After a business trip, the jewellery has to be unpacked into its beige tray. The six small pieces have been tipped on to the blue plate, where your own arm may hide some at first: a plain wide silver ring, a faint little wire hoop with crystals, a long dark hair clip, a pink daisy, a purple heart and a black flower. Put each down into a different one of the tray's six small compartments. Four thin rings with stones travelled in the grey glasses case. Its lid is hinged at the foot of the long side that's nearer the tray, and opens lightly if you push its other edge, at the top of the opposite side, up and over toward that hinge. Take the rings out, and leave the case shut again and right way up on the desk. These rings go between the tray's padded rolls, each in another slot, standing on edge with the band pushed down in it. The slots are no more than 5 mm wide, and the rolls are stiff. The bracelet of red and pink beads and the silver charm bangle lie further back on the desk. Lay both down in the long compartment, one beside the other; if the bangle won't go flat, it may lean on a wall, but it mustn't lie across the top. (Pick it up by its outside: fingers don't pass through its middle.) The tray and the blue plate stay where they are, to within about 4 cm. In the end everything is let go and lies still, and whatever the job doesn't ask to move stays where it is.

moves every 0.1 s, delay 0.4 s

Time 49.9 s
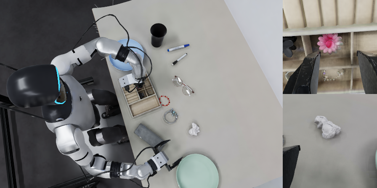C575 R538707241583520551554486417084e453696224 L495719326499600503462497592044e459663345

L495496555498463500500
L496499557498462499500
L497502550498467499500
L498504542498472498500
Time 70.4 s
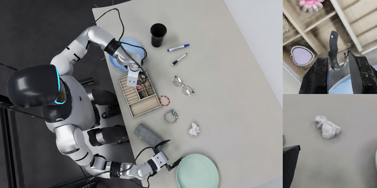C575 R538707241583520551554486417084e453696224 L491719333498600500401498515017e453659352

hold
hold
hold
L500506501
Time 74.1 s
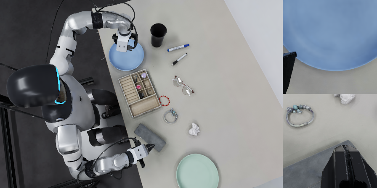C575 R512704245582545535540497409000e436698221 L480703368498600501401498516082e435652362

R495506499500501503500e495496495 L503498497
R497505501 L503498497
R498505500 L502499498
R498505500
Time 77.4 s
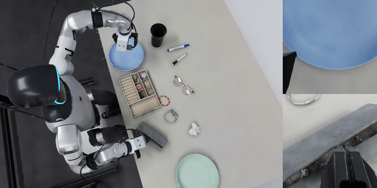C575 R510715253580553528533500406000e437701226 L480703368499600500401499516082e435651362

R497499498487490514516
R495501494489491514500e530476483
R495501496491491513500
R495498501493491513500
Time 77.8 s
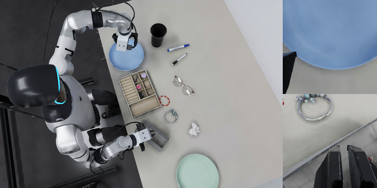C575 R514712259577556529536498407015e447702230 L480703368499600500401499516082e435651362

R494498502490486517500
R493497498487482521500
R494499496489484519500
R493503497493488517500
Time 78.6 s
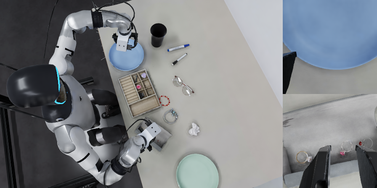C575 R512710257542586527566491425023e468678220 L480703368499600500401499516082e435651362

R501500495497495507500
R501500497498494506500
R504498496497495504500
R505497496498497502500
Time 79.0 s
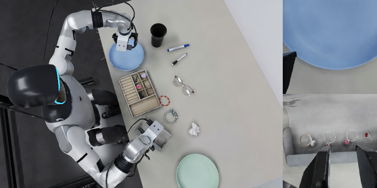C575 R511710255525594524576496435023e472667220 L480703368499600500401499516082e435651362

R506495498
R506494500
R508493500501501497500
R508492501501501496500
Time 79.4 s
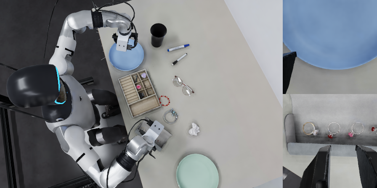C575 R509712254514597522581501441023e473662220 L480703368499600500401499516082e435651362

R508492501501501496500
R506493501501500497500e500493500
R504495501e500494500
hold
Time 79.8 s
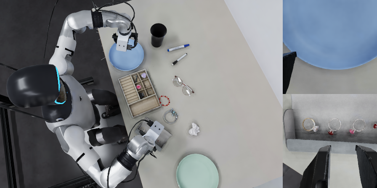C575 R509713254513597521581502442023e473662221 L480703368499600500401499516082e435651362

R499502500
hold
hold
R500500502498492499500
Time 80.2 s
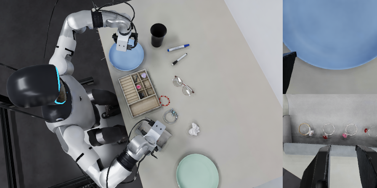C575 R511710254516596522581500442023e473660221 L480703368499600500401499516082e435651362

R500500504495484498500
R502501504490469495500
R502505505488459495500
R502508504487453495500
R501510503486451496500
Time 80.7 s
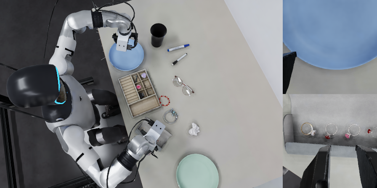C575 R511710255515596522585499448023e474659221 L480703368499600500401499516082e435651362

R500511504487450497500
R501511504488449497500
R502510503489450498500
R502509503490449499500
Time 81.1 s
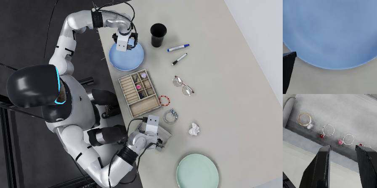C575 R511712258510598517599490498023e475656223 L480703368499600500401499516082e435651362

R501509501491450500500
R501509500491450500500
R501508499493457501500
R501506499494463501500
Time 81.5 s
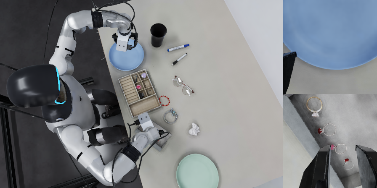C575 R511715260505599510586491550023e476657225 L480703368499600500401499516082e435651362

R501503497496476501500
R501501498497484501500
R501500499499493500500
R502499500500497500500
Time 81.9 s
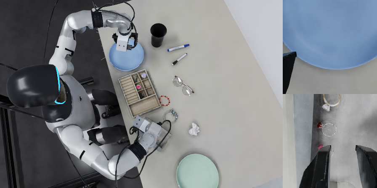C575 R511719262500600503546497589023e479659229 L480703368499600500401499516082e435651362

R502499500
R502499499
R500499501
hold
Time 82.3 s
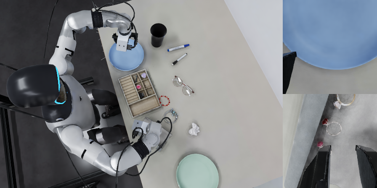C575 R511720261498600501529500596023e481660232 L480703368499600500401499516082e435651362

hold
R498505501500495499494
R495511503500490500494
R492516503499486500492
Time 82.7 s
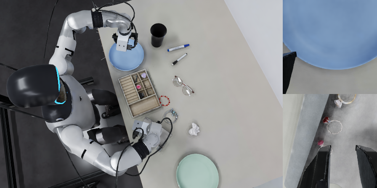C575 R511720261498600500529500596023e481660232 L480703368499600500401499516082e435651362

R490519502499485501495
R494515499499491500500
R496512499499495500500
R499507498
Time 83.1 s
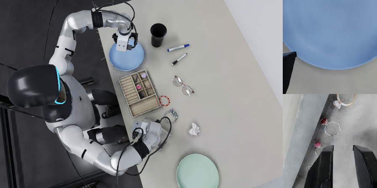C575 R510722262499600501520499598016e481661232 L480703368499600500401499516082e435651362

R499505498
R499505498
R499506498
R499506498
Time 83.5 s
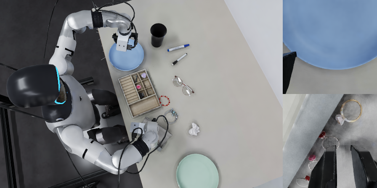C575 R509726262499600500512500599014e481662233 L480703368499600500401499516082e435651362

R500505498
R499504498
R499504498
R498503498500500501495
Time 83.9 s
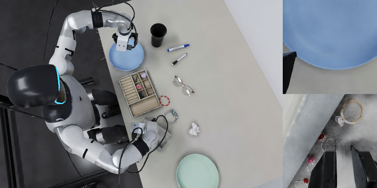C575 R509727262500600500512500599014e481663233 L480703368499600500401499516082e435651362

R498503498500500501495
R498503498500500501493
R499503497499501501495
R499503496
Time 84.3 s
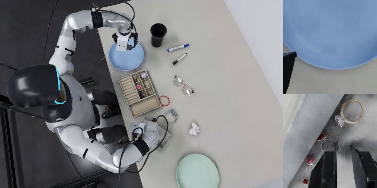C575 R509728263500600501512499599011e481663233 L480703368499600500401499516082e435651362

R499502497
R499502497
R498502497
R498502497
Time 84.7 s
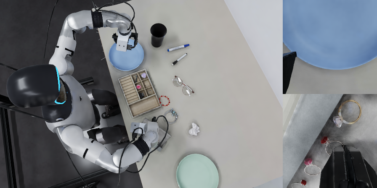C575 R509728263499600502511499599001e481663234 L480703368499600500401499516082e435651362

R498502498
R498502498
R498502498
R498502498
R498502498
R498502497
R498502497
R498502498
R498502498
R498502498
R498502498
R498502498
R499498499
R500494500
R502493501499509500500
R504492505501518499500
R507492507503531498500
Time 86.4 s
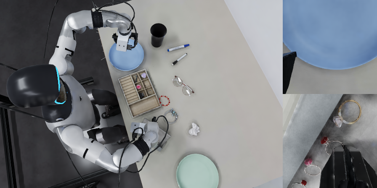C575 R509728263499600501512499599001e481663233 L480703368499600500401499516082e435651362

R507494507503539499500
R507494506503544499500
R507494506503545498500
R506494504502545498500
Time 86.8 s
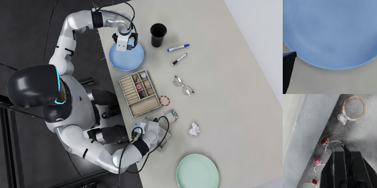C575 R509727261498600498526503597001e481663233 L480703368499600500401499516082e435651362

R506494503502545498500
R505495502502545498500
R504495503502544497500
R504495502501544497500
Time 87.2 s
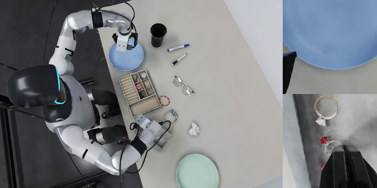C575 R511727261498600499575503566001e481664232 L480703368499600500401499516082e435651362

R504495501501544497500e502510506
R503496500501538497500e501511505
R504495499501532497500
R505494500501519496500
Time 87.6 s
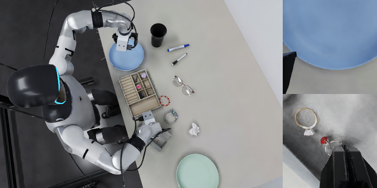C575 R511727260497600499598503518001e481665233 L480703368499600500401499516082e435651362

R505496503501508497500
R506496503501502497500
R506496504501500497500
R505496504501499497500
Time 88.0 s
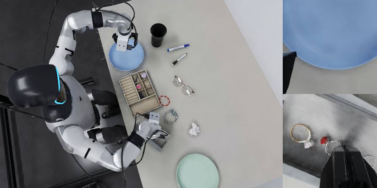C575 R510728259497600500598503478001e481668234 L480703368499600500401499516082e435651362

R505496504501499497500
R505496504501499497509
R506496504501499497509
R504497504501499498506
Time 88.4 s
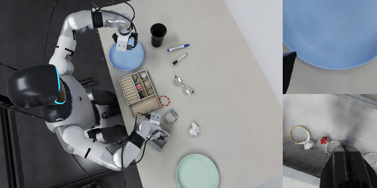C575 R510728258497600499597503475001e481669234 L480703368499600500401499516082e435651362

R504497503
R503497502
R502498501
R501495500
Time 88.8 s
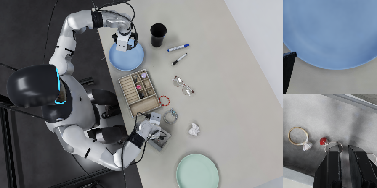C575 R511728259498600499597502476009e481669235 L480703368499600500401499516082e435651362

R501491499
R500485499
R499481499
R497486499496492499513
